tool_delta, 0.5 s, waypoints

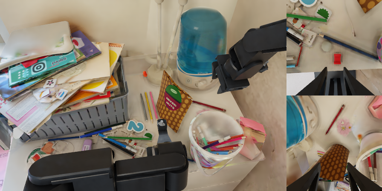R 229 554 489, -17 95 27, 22 30 -93, 47. L 60 704 312, -3 94 33, 99 -1 10, 29. Camera 765, 0 78 63, 100 0 0

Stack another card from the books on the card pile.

R437535474499507550495 L557402409502493493509
